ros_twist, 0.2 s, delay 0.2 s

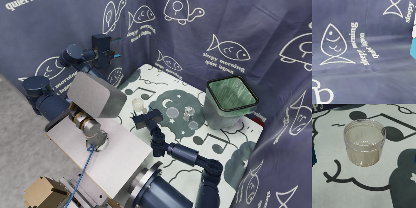R 358 168 114, 44 76 -47, 86 -50 0, 92. L 457 397 418, 94 -1 -34, -34 -2 -94, 92. Camera -55 -262 1017, 46 35 -82, 61 -79 0

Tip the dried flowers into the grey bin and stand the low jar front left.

finished: true
